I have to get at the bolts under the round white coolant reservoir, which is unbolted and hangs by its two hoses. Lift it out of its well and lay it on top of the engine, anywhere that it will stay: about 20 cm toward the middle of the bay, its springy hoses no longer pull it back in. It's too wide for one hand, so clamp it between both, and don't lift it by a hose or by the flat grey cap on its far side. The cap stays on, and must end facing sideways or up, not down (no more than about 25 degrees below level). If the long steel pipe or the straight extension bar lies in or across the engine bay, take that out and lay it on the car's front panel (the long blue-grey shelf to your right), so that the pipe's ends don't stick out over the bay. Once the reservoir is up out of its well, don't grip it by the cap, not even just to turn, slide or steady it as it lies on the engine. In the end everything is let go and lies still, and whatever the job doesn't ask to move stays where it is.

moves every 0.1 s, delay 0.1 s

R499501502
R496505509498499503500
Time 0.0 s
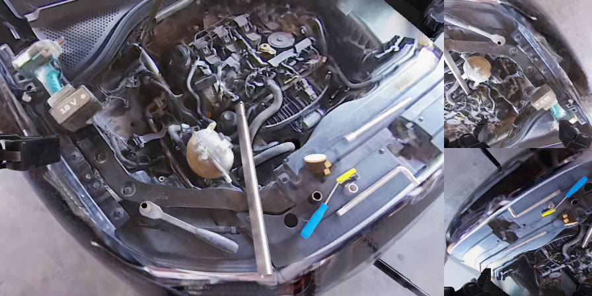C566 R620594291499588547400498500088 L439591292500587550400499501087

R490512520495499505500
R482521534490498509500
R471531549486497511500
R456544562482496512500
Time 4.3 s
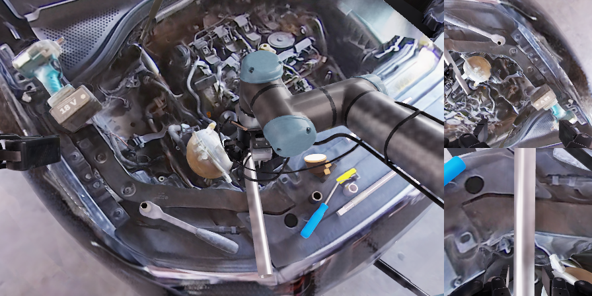C566 R521692320502597476400500492046 L439591292500587550400499501087

R500523493
R500522493
R500522493
R500518494
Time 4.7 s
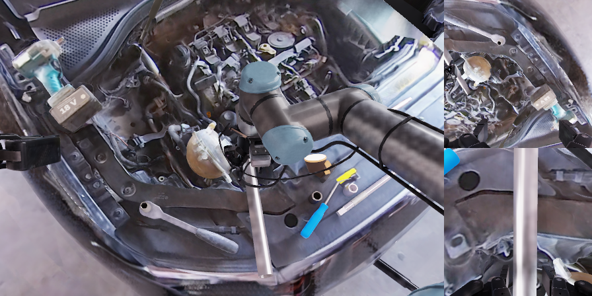C566 R522697319502597476400500492046 L439591292500587550400499501087

R500515495
R500510497
R500506498
R500503498
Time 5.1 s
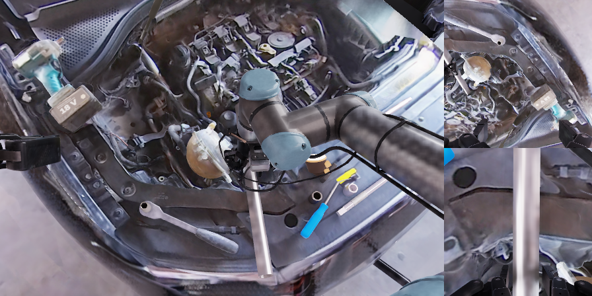C566 R522701318502597476400500492046 L439591292500587550400499501087

R500502499
R500501499499500500460
R500501499499500500460
R499500499499500500460
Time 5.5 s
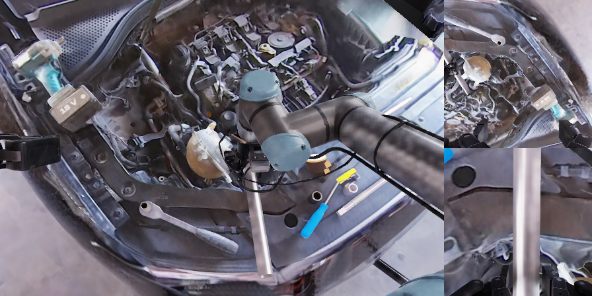C566 R522702317502597476400500492046 L439591292500587550400499501087

hold
R500499500500500500466
R500499500500500500466
R500499501500500500466
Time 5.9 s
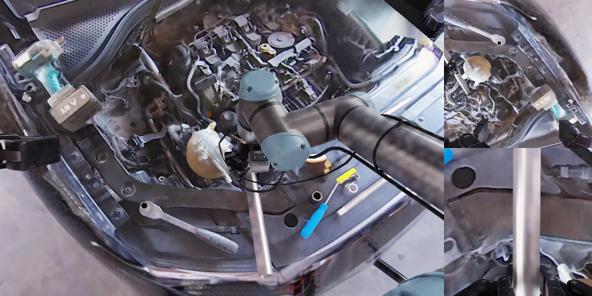C566 R522702317502597475400500492034 L439591292500587550400499501087

R500499501
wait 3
R500494500
R500488500
R500483500
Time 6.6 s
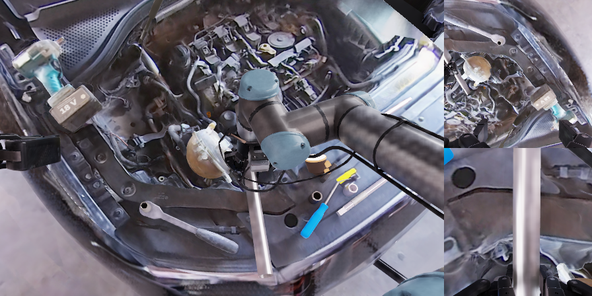C566 R522701317502597475400500492034 L439591292500587550400499501087

R500477500
R500475500
R500474500
R500473500
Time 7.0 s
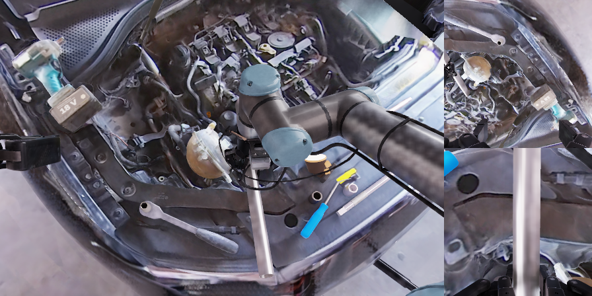C566 R522697317502597475400500492034 L439591292500587550400499501087

R500478500
R500478501
R500478501
R500476501
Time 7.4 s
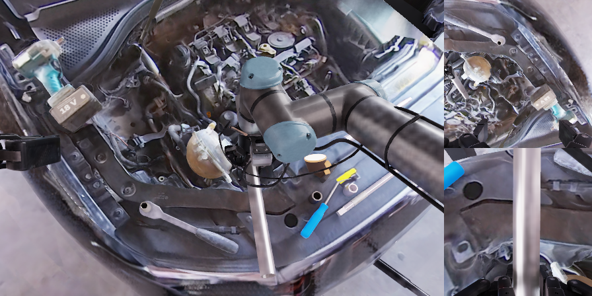C566 R522692317502597475400500492034 L439591292500587550400499501087

R500474500
R500474500
R500478500
R500478500
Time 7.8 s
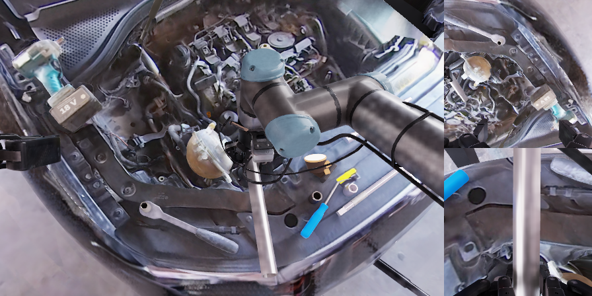C566 R522686317502597475400500492034 L439591292500587550400499501087

R500477500
R500476500
R500474500
R500474500
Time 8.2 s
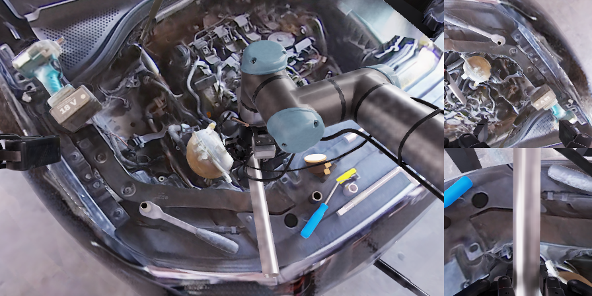C566 R522681317502597475400500492034 L439591292500587550400499501087

R500478500
R500478500
R500477500
R500476500
